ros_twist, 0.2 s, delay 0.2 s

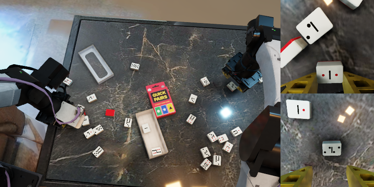R 484 -293 57, 5 -4 -100, -60 -80 0, 41. L 225 205 17, -2 -20 -98, -99 11 0, 28. Camera 96 -82 729, 36 10 -93, 28 -96 0

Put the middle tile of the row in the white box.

right_twist: {linear: {x: -0.002, y: 0.000, z: -0.001}, angular: {x: 0.00, y: 0.00, z: 0.00}}
right_gripper: {position: 0.041}
left_twist: {linear: {x: -0.025, y: 0.003, z: 0.086}, angular: {x: 0.05, y: 0.09, z: -0.04}}
left_gripper: {position: 0.025}
